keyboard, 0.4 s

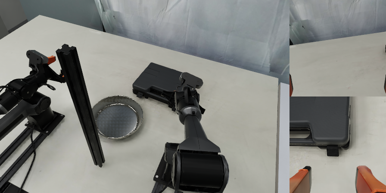R 154 645 559, 10 77 62, 90 20 -39, 47. L -334 588 711, 52 18 84, 84 7 -53, 100. Camera 797, 1 74 67, 100 -2 0

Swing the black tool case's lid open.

R> a11 f30 w21 k12 e1 x1
